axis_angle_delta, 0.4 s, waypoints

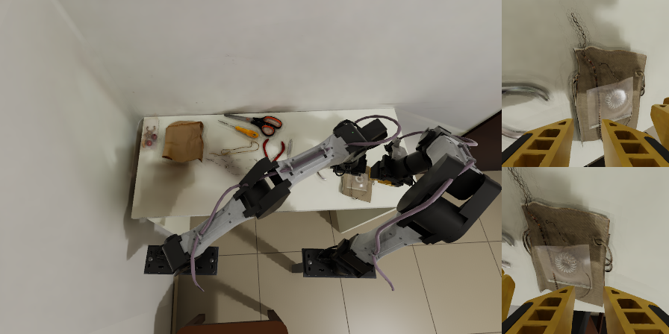R 257 -368 50, 5 28 -96, -24 -93 -28, 23. L 281 -277 55, 5 -34 -94, -27 -91 32, 24. Camera -40 38 839, 38 0 -92, 2 -100 1

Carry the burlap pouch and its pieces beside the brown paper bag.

right position: -0.4 -0.2 -3.8; rotation: -0.92 0.05 -0.39 1.3; gripper: 2.2
left position: -0.6 -0.6 -4.3; rotation: 0.96 -0.20 -0.19 3.5; gripper: 2.3
